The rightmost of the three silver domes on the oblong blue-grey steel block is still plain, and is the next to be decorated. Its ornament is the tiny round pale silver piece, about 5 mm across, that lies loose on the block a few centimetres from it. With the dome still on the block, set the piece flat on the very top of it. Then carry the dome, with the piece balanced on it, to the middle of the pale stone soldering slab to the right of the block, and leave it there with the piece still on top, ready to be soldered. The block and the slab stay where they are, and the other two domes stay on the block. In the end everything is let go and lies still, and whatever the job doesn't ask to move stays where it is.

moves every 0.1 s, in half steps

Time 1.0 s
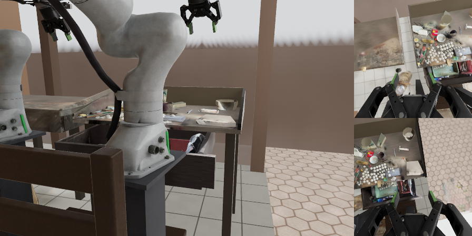C511 R529468491521588544591499459087e454423361 L361467563517587546592502461087e318425418

R489520519496500503460
R479540538489500505460
R471558555487498506460
R464568572485500506460
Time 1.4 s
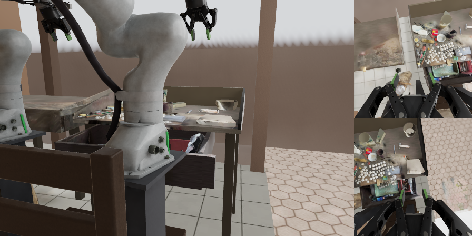C511 R526473494519590540592498460050e456420364 L361467563517587546592502461087e318425418

R466568576487500508460
R466570576489502509472
R468568574489502509486
R468568572489502509500
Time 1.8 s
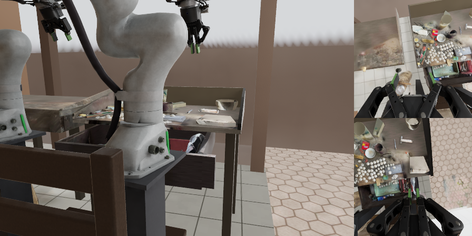C511 R521485503517593534592498461016e461411373 L361467563517587546592502461087e318425418

R476546557493502507500
R476546559493502507500
R474550561493504507500
R469560568491504507500
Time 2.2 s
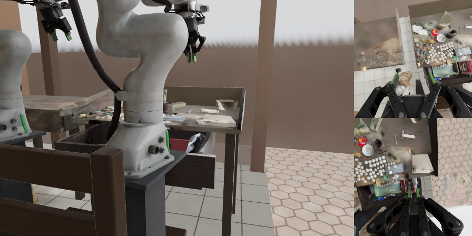C511 R518493509514595529592498462016e465405383 L361467563517587546592502461087e318425418

R474548557493504505500
R474554559493502507500
R474558561493502507500
R471566565491502509500
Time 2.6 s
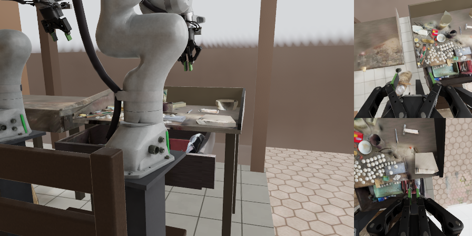C511 R515502515513596525593497462016e469401394 L361467563517587546592502461087e318425418

R474552555493504507500
R474558557493504507500
R474562559493504507500
R471572563491502507500
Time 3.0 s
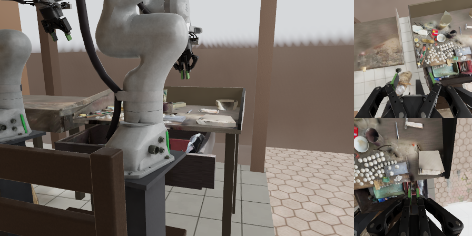C511 R512512521511597520593498463016e473398406 L361467563517587546592502461087e318425418

R477556553493502507500
R477562553493502507500
R479568554493504507500
R474578555491504507500
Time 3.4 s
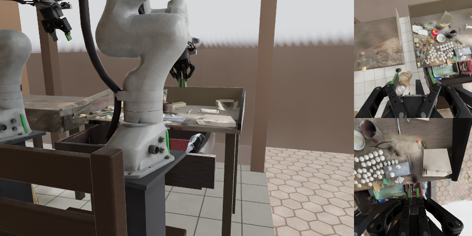C511 R509521526508598515593498463016e477397418 L361467563517587546592502461087e318425418

R480562546493504505500
R480568546493502505500
R484572546493502505500
R481582548491502505500
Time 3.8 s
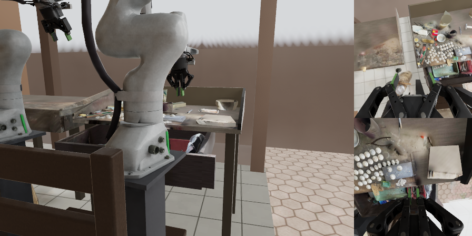C511 R506532530505599511593500463016e482398431 L361467563517587546592502461087e318425418

R485564540494502503500
R487566539492502503500
R491560535492502501500
R492556533492502501500
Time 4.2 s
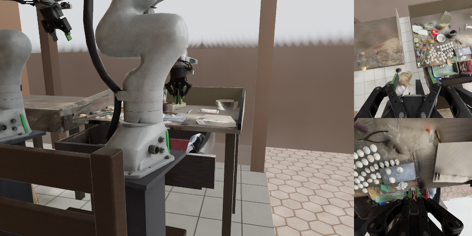C511 R504542533502600506593500463016e485401442 L361467563517587546592502461087e318425418

R492548529
R495542526494500501500
R495534522
R497528520496500501500
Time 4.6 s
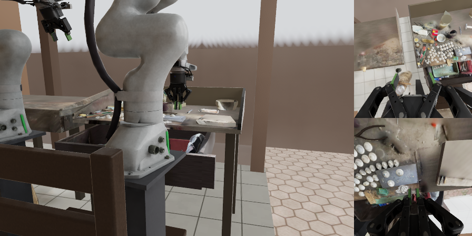C511 R503548535501600502593500463016e488404448 L361467563517587546592502461087e318425418

R498524518496500501500
R496522516496500501500
R496518514
R496518512
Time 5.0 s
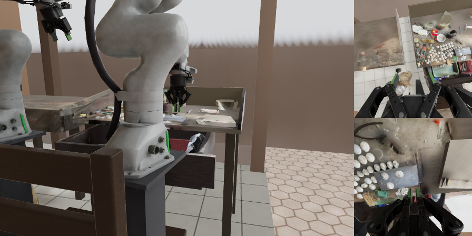C511 R503551536500600501593501463016e489406452 L361467563517587546592502461087e318425418

R496518512
R496514512
R498510512
R498504512
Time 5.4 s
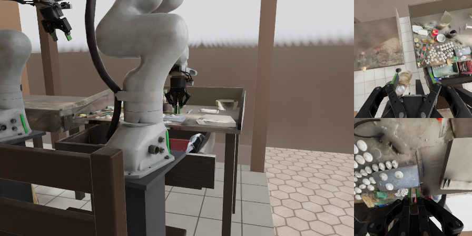C511 R503553536499600500593501463016e490407453 L361467563517587546592502461087e318425418

R498502512
R499502510
R499502510
R499502510
R499502508
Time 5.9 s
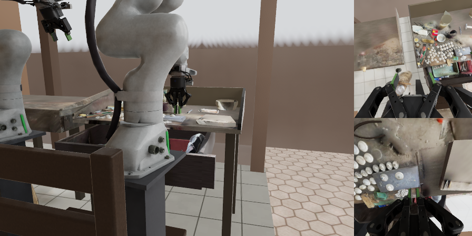C511 R503553537499600500593500464016e490407454 L361467563517587546592502461087e318425418

R497502506
R500502502
hold
hold
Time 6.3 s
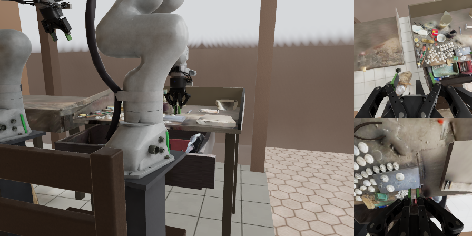C511 R503553538500600500593500463016e490408454 L361467563517587546592502461087e318425418

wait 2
R507498509
R514496518498498500500
R514498518
R516504518
R519510513496496499500
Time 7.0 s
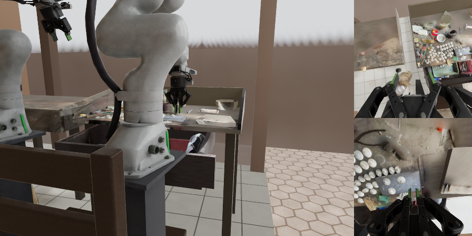C511 R504553541500600502593500464016e490408456 L361467563517587546592502461087e318425418

R519512511496496499500
R519510507496496499500
R516512504
R512514500496496501500
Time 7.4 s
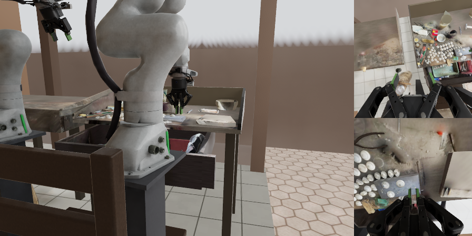C511 R505555543501600501593500465016e491410458 L361467563517587546592502461087e318425418

R510512497496496501500
R510512497
R510510497
R511506495
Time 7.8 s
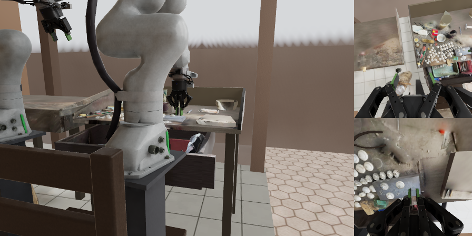C511 R505556543500600500594500465016e492411459 L361467563517587546592502461087e318425418

R511504495
R511502495
R510500497
R510500497
R510500497
R508500497
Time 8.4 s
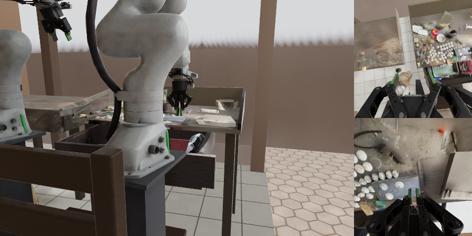C511 R506557543500600500594500465016e492411460 L361467563517587546592502461087e318425418

R506500497
R504500497
hold
hold
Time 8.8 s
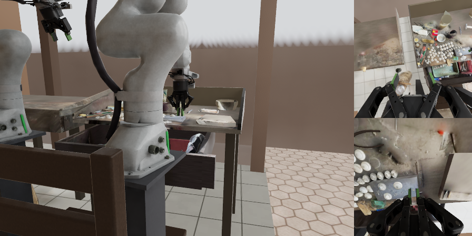C511 R507557543500600500594500466016e492411460 L361467563517587546592502461087e318425418

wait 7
R498502502
R498502502
R498504502
R498506502
R498508502
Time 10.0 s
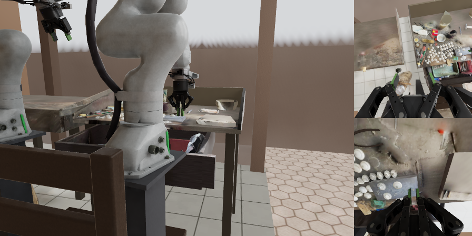C511 R507557543500600499594500466016e492411460 L361467563517587546592502461087e318425418

R497510504
R499510504
R499510504
R499510504
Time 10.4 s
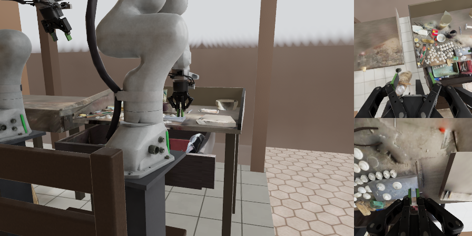C511 R506558542500600499594500466016e493412460 L361467563517587546592502461087e318425418

R499508504
R499506506
R499504506
R499504506
R499504506
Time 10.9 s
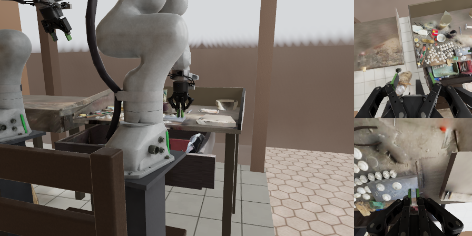C511 R506559542500600499594500466016e493412461 L361467563517587546592502461087e318425418

R499504504
R499502504
hold
hold
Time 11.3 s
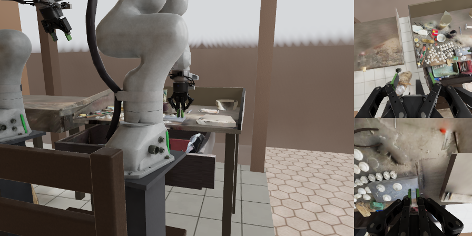C511 R507559543500600499594500466016e493412461 L361467563517587546592502461087e318425418

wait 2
R500504498
R500506498
R500506498
R500506498
R500506498
R500506498
R500506498
R500506498
R500506498
R500506498
R500506498
R500506498
R500506498
R498506498
R500506498
R500504498
R500500498
R500500498500500500483
R500500498500500500483
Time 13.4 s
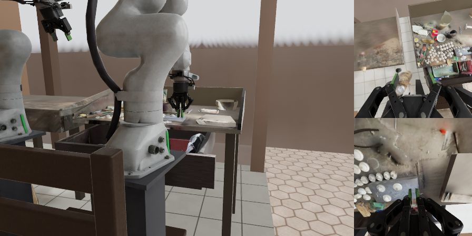C511 R506559543500600500594500466010e493412461 L361467563517587546592502461087e318425418

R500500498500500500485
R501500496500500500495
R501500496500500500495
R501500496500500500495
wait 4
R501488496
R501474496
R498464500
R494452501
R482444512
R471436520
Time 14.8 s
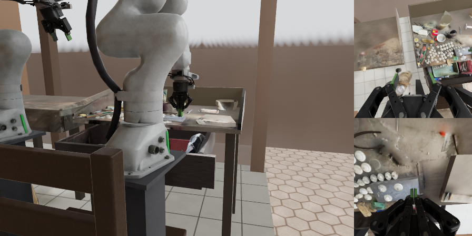C511 R506558544500600501594500467004e492412461 L361467563517587546592502461087e318425418

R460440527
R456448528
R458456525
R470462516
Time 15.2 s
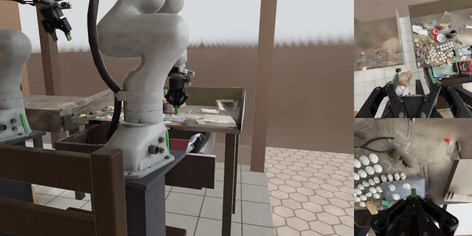C511 R501554548501600501595500468000e490411461 L361467563517587546592502461087e318425418

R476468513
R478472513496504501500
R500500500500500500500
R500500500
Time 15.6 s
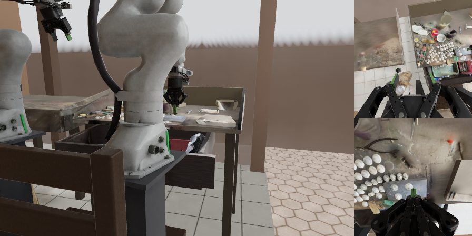C511 R500554549501600501595500468000e490412461 L361467563517587546592502461087e318425418

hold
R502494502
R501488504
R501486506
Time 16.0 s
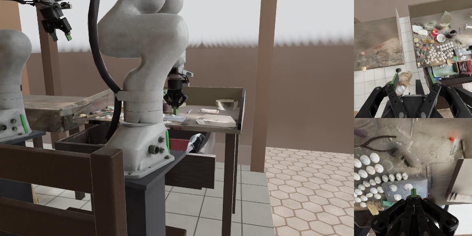C511 R500556548500600501595500468000e490412462 L361467563517587546592502461087e318425418

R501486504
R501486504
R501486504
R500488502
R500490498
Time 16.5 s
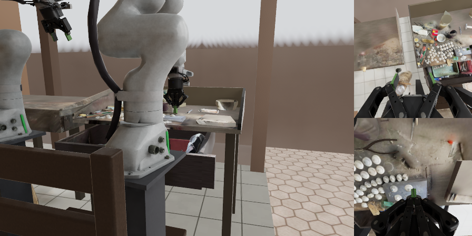C511 R500555550500600502595500468000e490412461 L361467563517587546592502461087e318425418

R499492496
R499496494
R499498492
R499500492
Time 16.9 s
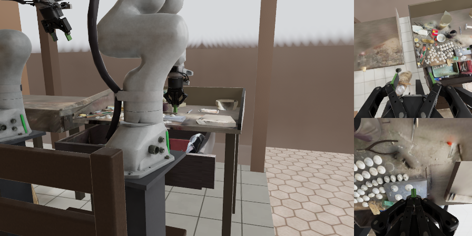C511 R500554550500600502595500469000e490412461 L361467563517587546592502461087e318425418

R499500492
R499500494
hold
hold
hold
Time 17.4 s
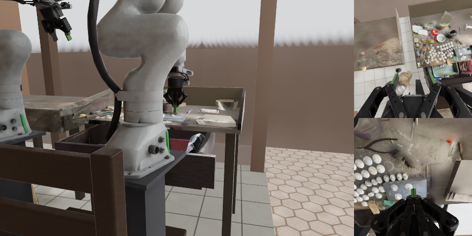C511 R500554549500600501595500469000e490411461 L361467563517587546592502461087e318425418

hold
hold
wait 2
R504500499500486500500
R506500497500470500500
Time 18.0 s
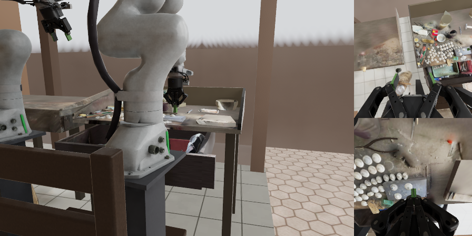C511 R500554549501600501596500471000e490411460 L361467563517587546592502461087e318425418

R513502492500456500500
R517502490498448500500
R518504488498446502500
R518506488498446502500
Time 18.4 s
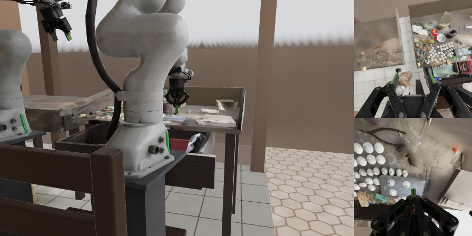C511 R502554547501600501600499494000e492411460 L361467563517587546592502461087e318425418

R513508492498444502500
R509512493500444500500
R504514497500444502500
R502516498500444502500
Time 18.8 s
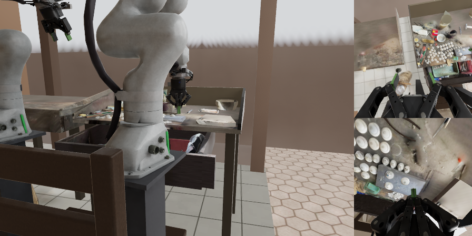C511 R504555545501600500598499521000e494411459 L361467563517587546592502461087e318425418

R501518504500460502500
R501520506500476502500
R499522508500488502500
R499524510502492502500
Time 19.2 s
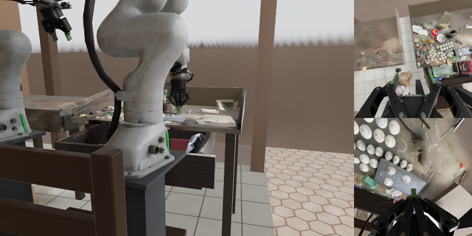C511 R504555545501600499595499532000e494411459 L361467563517587546592502461087e318425418

R499526510502492502500
R498526512502494502500
R498526514502494502500
R498528514501494504500
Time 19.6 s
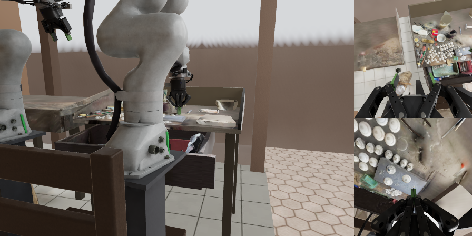C511 R504556544502600499595499532000e494411459 L361467563517587546592502461087e318425418

R498526516501494504500
R498526516501494504500
R500524516504494503500
R500524518504496503500
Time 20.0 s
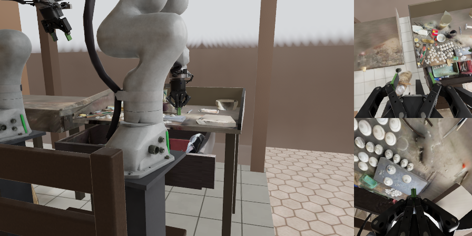C511 R504556544501600499594499533000e494412460 L361467563517587546592502461087e318425418

R500522516
R502516514
R504508513
R505502509
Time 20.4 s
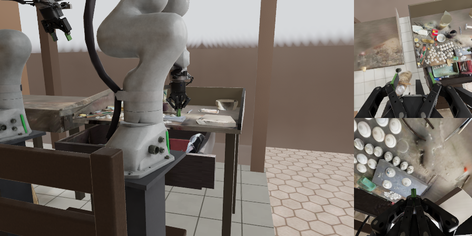C511 R504558546500600500594499534000e495413461 L361467563517587546592502461087e318425418

R504504503
R500502500
hold
hold
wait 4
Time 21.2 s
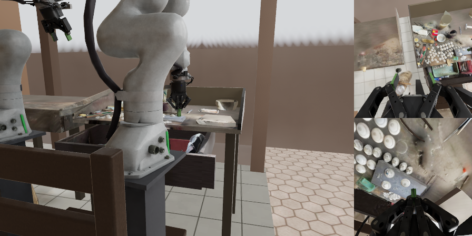C511 R504559546501600500594499534000e495413462 L361467563517587546592502461087e318425418

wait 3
R498496498
R498492498
R498488498
R498486498
R498486498498500502516
R498486498498500502516
